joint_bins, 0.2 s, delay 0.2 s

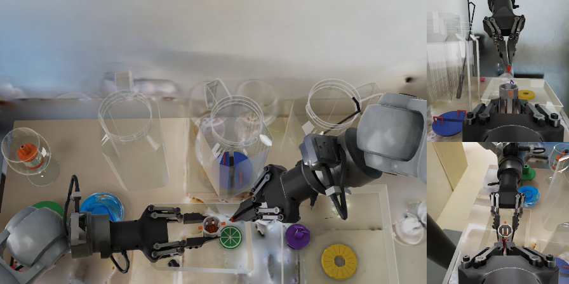R joints -99 -57 38 116 79 17 -40, 332 -79 155, -15 62 -77, 98 20 -3, 7. L joints 51 -41 11 -108 -32 -1 43, 329 -39 99, 10 -98 -17, -100 -10 0, 31. Camera 115 -36 962, 40 -1 -92, -2 -100 0

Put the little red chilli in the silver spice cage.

129 129 127 130 129 127 129 0 128 128 128 128 128 128 128 52
